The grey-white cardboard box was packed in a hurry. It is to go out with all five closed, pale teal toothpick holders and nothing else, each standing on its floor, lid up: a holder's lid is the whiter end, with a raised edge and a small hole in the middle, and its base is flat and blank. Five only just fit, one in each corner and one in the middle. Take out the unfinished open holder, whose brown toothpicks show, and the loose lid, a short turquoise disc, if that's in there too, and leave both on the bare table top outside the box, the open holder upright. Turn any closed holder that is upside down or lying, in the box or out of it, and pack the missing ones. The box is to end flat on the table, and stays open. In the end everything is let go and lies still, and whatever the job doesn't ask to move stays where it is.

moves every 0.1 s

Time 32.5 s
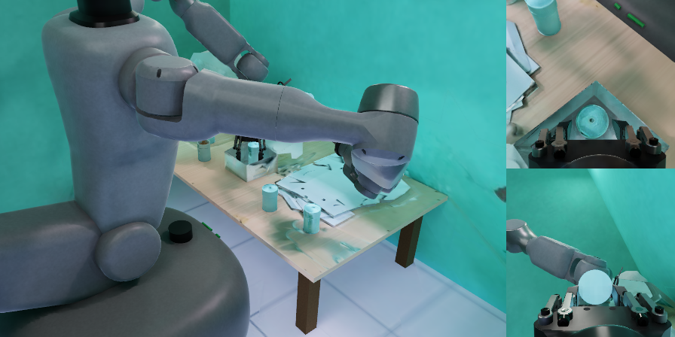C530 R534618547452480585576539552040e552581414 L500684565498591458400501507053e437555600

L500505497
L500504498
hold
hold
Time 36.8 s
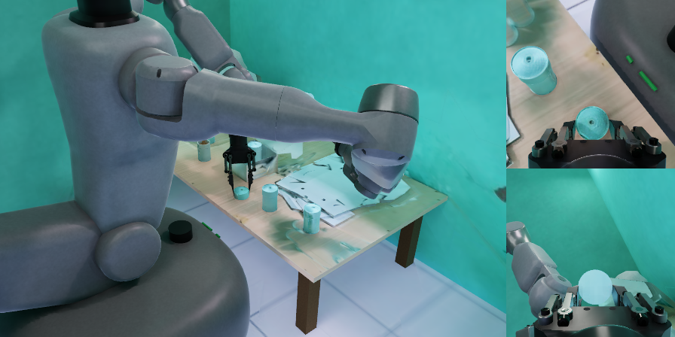C530 R534618547452480585576539552040e552581414 L494686535506591458401502489041e436557601

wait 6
L500500500500500500535
L500500500500500500535
L500500500500500500531
L500500500500500500513
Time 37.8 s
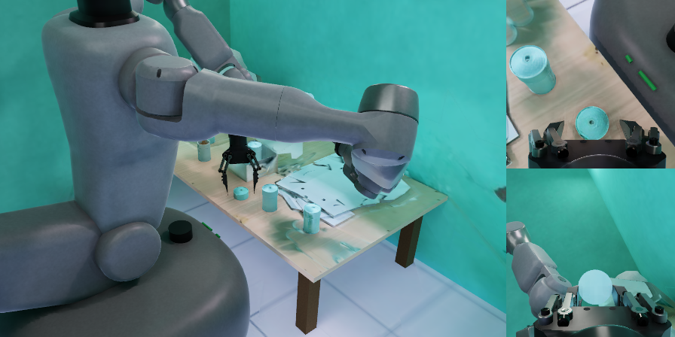C530 R534618547452480585576539552040e552581414 L494686535506591458401502489073e436557601

hold
hold
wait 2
L500486500
L500472500
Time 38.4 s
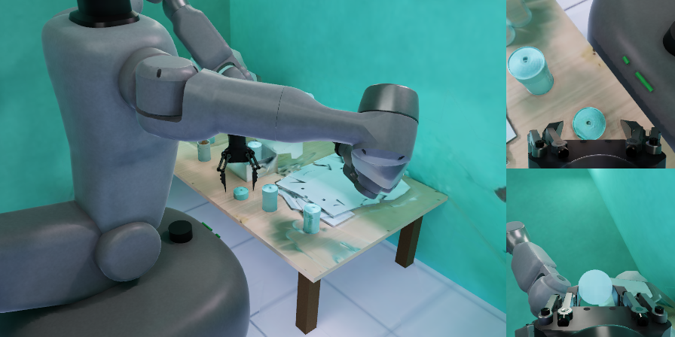C530 R534618547452480585576539552040e552581414 L493683535505591458401500489075e434556601

L505463503498499499500
L508462505495498499500
L513463511491495498500
L518463516488492497500
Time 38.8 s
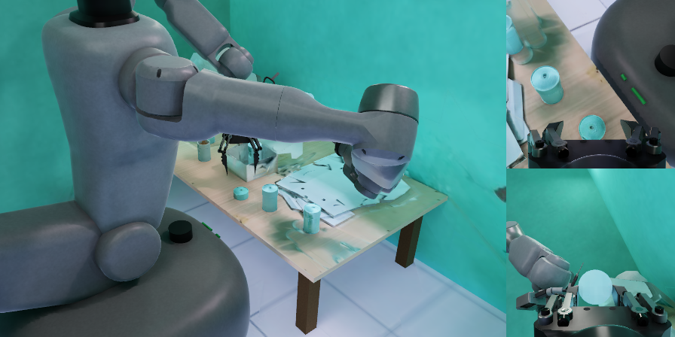C530 R534618547452480585576539552040e552581414 L495670537508586449401500485075e425551603

L521464521486491496500
L522463522485491495500
L523464524485490495500e469513508
L522464523485490495500e472514506
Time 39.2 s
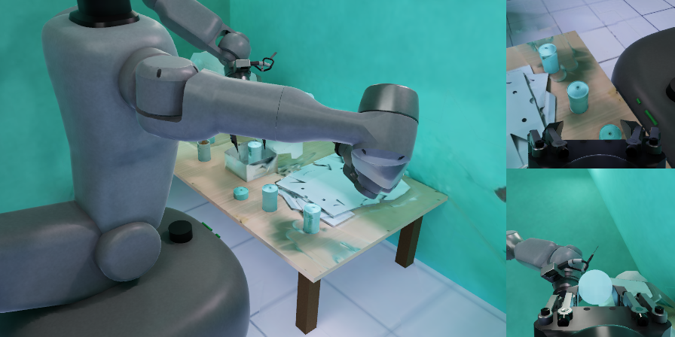C530 R534618547452480585576539552040e552581414 L501657545518574435404501474075e414554606

L520466521485490495500
L518467521485490495500
L518467522485490494500
L518468522485490493500
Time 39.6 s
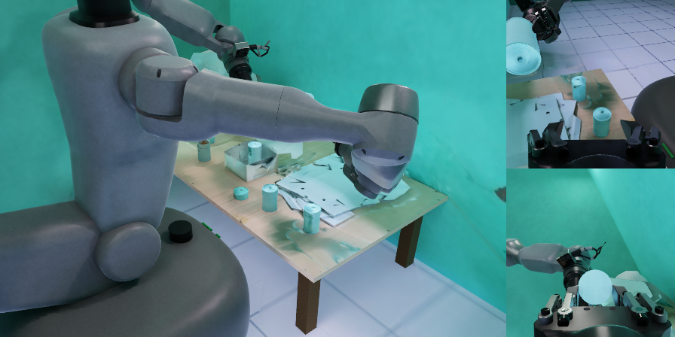C530 R534618547452480585576539552040e552581414 L509642554535553423409501459075e404559607

L518468521485491493500
L518468521485491493500
L518467522486490492500
L517468521486490492500
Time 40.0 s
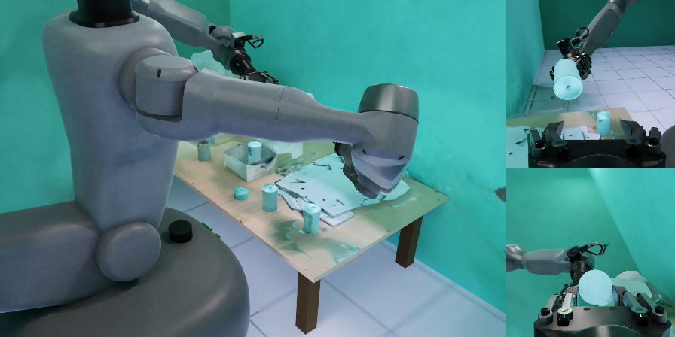C530 R534618547452480585576539552040e552581414 L515629562551531420415501447075e400564608

L518474511486491492500
L520480503487492492500
L519491491491494494500
L517498485495496496500
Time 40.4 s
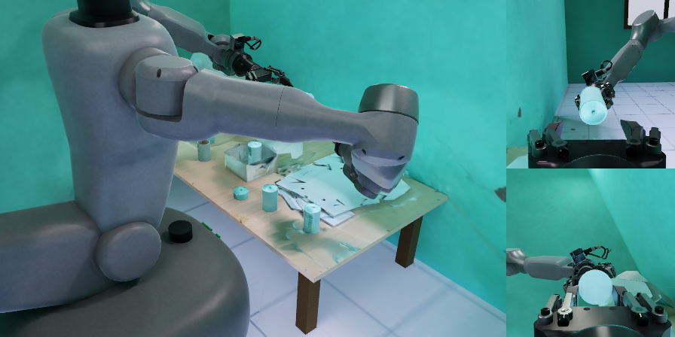C530 R534618547452480585576539552040e552581414 L523623563561514422422500438075e400568608

L513499481496498497500
L510499484497499499500
L508500487
L507500489e505507500
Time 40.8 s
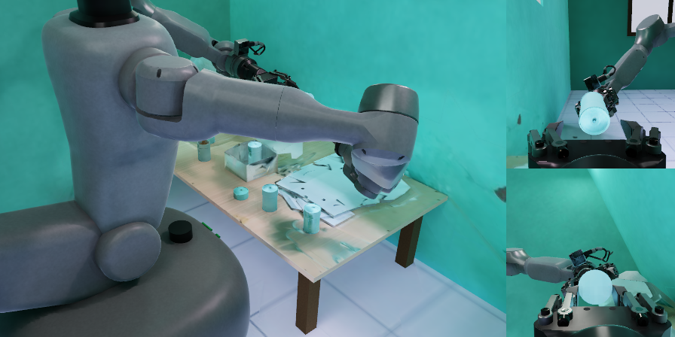C530 R534618547452480585576539552040e552581414 L527623558563511423422500437075e403569608

L505500491e503507500
L504500492
L504500493
L504500493
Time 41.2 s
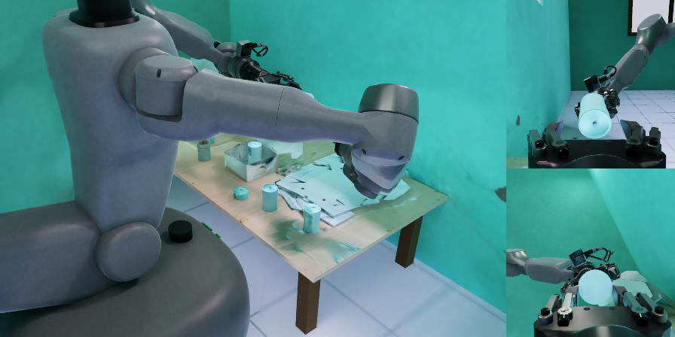C530 R534618547452480585576539552040e552581414 L529623555563510423423500437075e404571608

L504500493
L503500493
L501500495
L501500497
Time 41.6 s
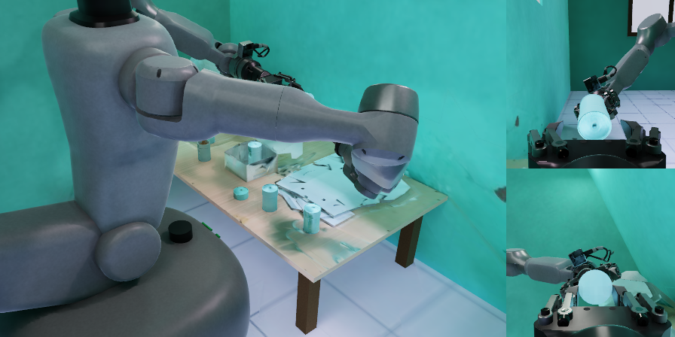C530 R534618547452480585576539552040e552581414 L530623554563510423423500437075e405571608

hold
hold
hold
hold
L500500499500500499460
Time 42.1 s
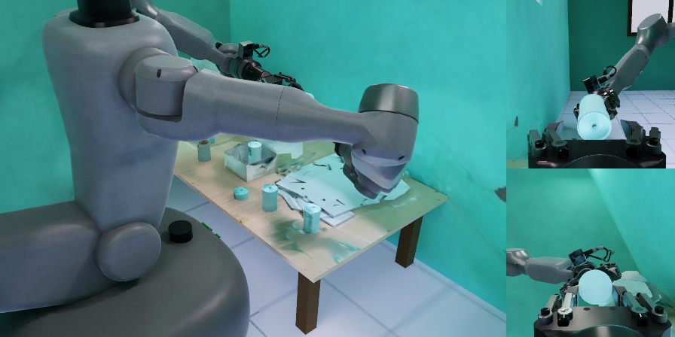C530 R534618547452480585576539552040e552581414 L530624553563510423422500437075e406571608

L500500500500500499460
L500500500500500500460
L500499500500500500460
L500499500500500500461
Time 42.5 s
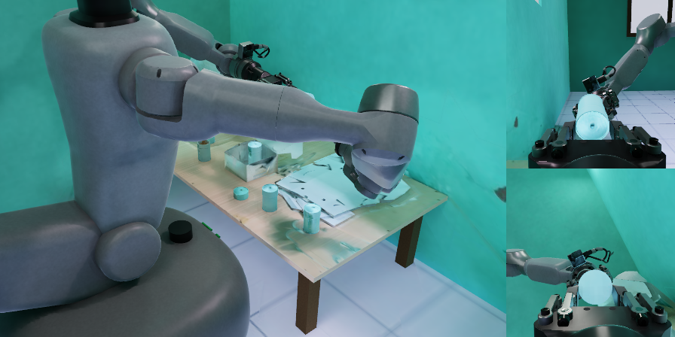C530 R535618548452480585576539552040e552581414 L530624553563510423422500437040e406571608

L500499500500500500461
L500500501500500500461
L500500501
L500499500
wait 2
R500500500500500500525
R500500500500500500525
R500500500500500500523
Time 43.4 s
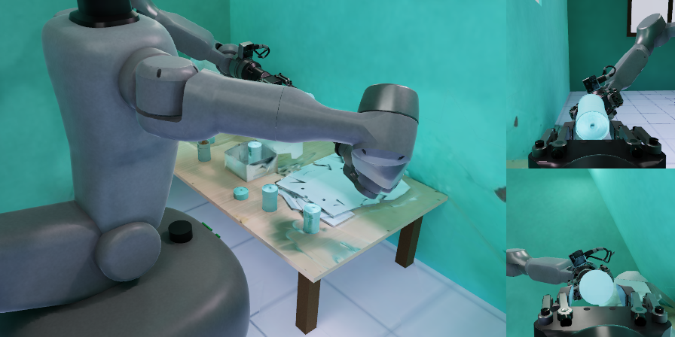C530 R534618547452480585576539552057e552581414 L530624553563510423422500437040e406571608

R501500500500501500508
hold
R500500500
hold
